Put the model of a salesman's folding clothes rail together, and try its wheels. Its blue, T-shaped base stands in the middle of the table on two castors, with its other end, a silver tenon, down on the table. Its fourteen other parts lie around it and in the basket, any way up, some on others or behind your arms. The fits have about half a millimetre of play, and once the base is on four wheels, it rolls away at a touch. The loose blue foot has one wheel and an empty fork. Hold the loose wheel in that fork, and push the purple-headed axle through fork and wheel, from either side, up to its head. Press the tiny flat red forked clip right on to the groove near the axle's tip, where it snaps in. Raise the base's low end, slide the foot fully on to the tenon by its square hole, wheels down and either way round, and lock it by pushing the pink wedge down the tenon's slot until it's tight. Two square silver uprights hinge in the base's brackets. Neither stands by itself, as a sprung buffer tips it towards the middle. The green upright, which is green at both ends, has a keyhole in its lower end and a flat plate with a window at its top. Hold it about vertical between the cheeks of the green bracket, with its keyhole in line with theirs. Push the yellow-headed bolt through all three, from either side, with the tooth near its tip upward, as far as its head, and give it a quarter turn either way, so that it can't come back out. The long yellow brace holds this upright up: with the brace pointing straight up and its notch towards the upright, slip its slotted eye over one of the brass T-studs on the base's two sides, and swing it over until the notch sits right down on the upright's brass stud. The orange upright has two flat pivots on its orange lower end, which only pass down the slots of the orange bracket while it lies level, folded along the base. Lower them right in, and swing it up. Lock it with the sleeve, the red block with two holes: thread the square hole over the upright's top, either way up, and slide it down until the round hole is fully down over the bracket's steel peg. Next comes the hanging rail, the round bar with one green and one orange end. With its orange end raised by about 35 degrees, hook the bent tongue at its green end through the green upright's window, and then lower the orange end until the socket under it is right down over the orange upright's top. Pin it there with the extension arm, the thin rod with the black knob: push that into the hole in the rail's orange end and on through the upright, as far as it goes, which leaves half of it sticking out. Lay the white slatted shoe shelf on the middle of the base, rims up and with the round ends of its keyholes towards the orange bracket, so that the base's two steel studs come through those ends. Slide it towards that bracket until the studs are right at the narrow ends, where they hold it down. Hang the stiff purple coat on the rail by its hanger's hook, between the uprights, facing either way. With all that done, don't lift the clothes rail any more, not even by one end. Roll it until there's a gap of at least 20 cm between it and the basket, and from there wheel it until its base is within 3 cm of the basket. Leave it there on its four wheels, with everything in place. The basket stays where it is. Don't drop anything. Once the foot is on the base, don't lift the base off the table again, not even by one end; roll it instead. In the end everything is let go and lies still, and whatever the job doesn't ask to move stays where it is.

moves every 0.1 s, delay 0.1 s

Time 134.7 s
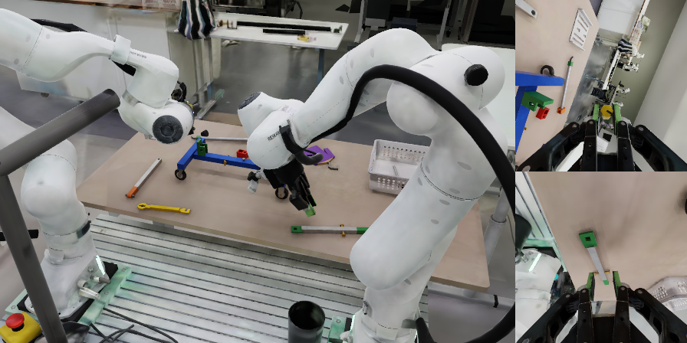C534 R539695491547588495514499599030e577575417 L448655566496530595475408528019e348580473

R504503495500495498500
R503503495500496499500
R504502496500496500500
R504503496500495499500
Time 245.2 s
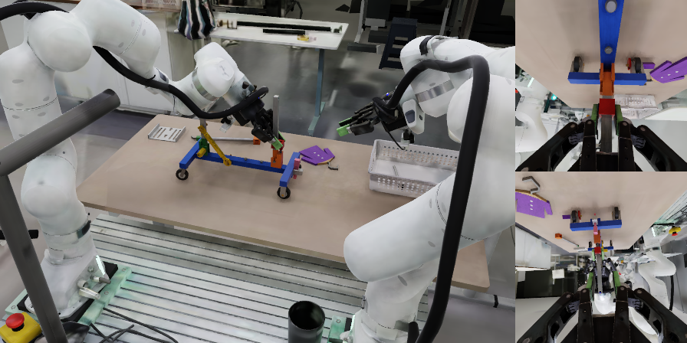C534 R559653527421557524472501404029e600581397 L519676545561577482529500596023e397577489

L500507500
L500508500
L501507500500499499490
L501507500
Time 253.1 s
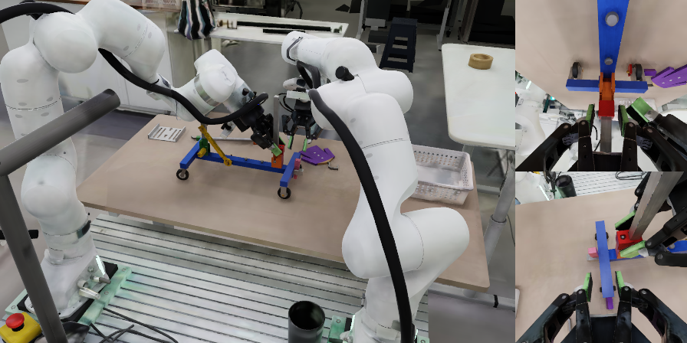C534 R532685554477572435406500533038e560612485 L519680545562577481529500596037e399578489

R495505503498496501500
hold
R502498500e507499501
Re507498500
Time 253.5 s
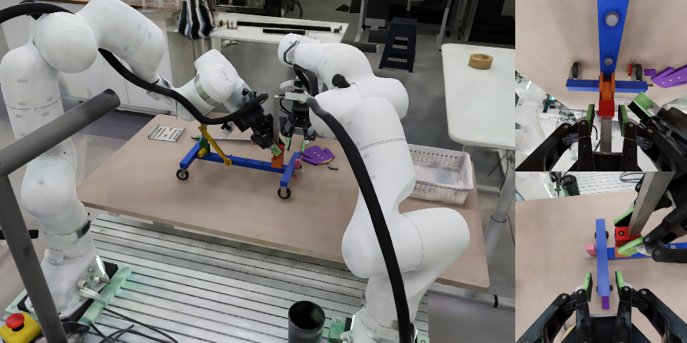C534 R531687555480571432404500529038e560617489 L519680545562577481529500596037e399578489

hold
hold
hold
hold
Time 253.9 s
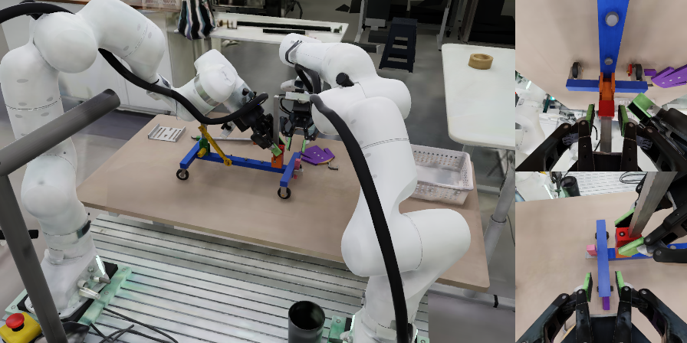C534 R531687555479571432404500529038e561617489 L519680545562577481529500596037e399578489

hold
hold
hold
hold
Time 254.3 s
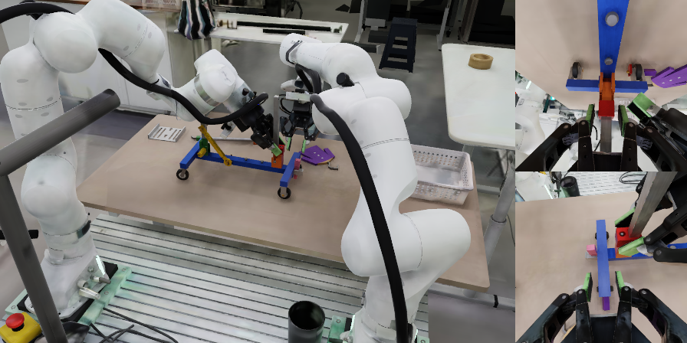C534 R531687555479570432404500529038e561617489 L519680545562577481529500596037e399578489

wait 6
R499508495
R498515492
R498514492
R498509493
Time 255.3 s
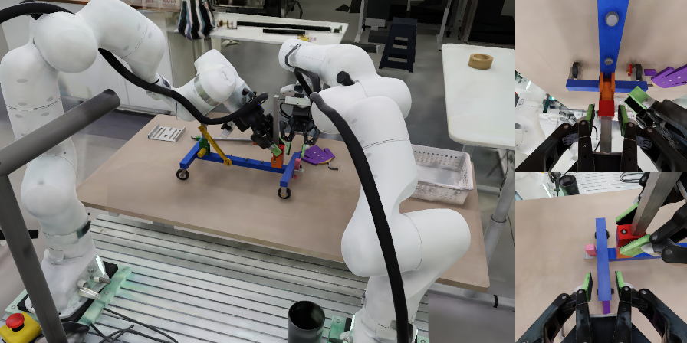C534 R531691553479570432404500529038e561616488 L519680545562577481529500596037e399578489

R499506493e506489494
R499508493e508489495
R499507495
R500503497
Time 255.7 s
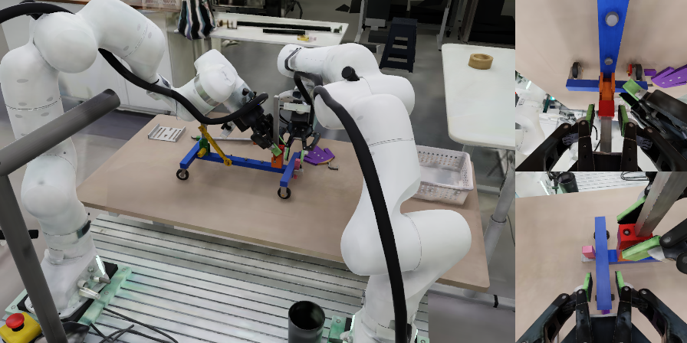C534 R530694551479570432404500529038e562613487 L519680545562577481529500596037e399578489

R498504495
R498504494
R499505494
R500504495e508493496
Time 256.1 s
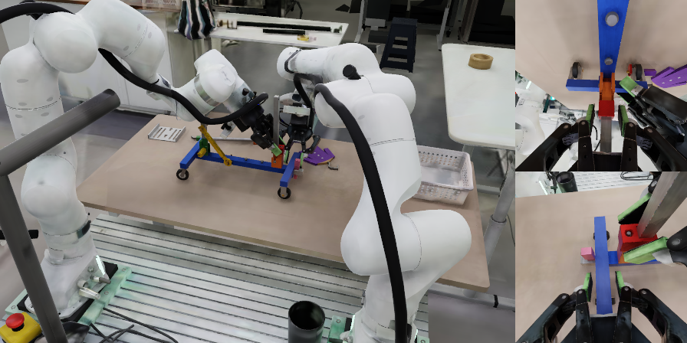C534 R529696549479570432404500529038e563612486 L519680545562577481529500596037e399578489

R500502497e508494498
hold
hold
hold
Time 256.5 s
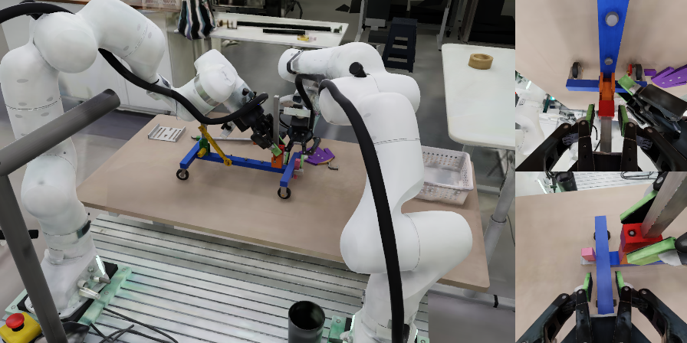C534 R530696549479570432404500529038e565611486 L519680545562577481529500596037e399578489

hold
hold
hold
hold
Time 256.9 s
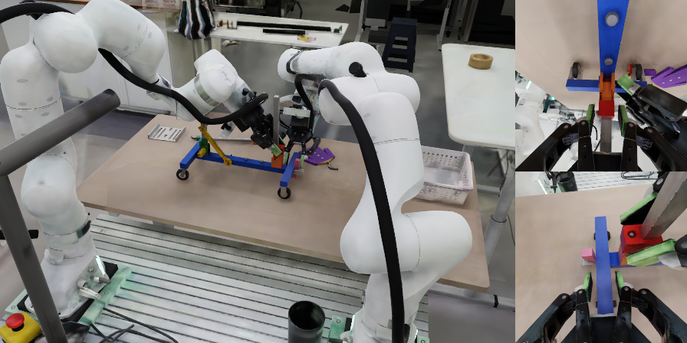C534 R530696548479570432404500529038e564611485 L519680545562577481529500596037e399578489

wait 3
R499500500501500501462
R500500500501500501462
R500500500500500500464
R500500500500500500474
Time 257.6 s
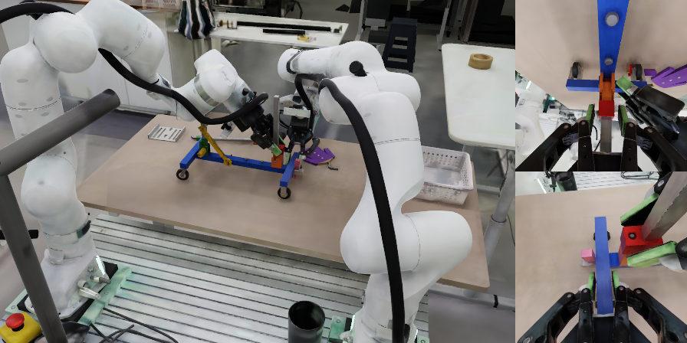C534 R529696548479571433404499529025e564610485 L519680545562577481529500596037e399578489

R500501501500500500477
R500502500500500500477e508501502
R500502500500500500477e508501502
hold
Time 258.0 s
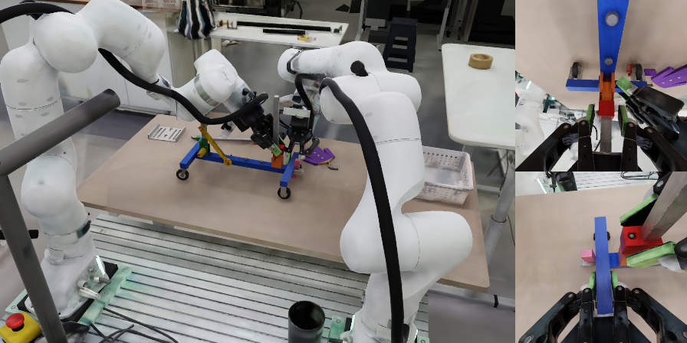C534 R529696548479571432404499529023e565610485 L519680545562577481529500596037e399578489

hold
R500502501
hold
hold
